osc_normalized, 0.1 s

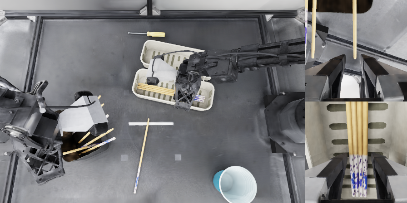R 105 -105 23, 0 1 -100, 98 -22 0, 28. L -96 227 227, -16 33 -93, -89 -45 -1, 17. Camera -123 -4 691, 28 0 -96, 0 -100 0

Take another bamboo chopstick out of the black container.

[0.001, 0.000, 0.048, -0.002, 0.000, -0.010, 0.03, 0.000, 0.000, 0.000, 0.000, 0.000, 0.000, 0.41]
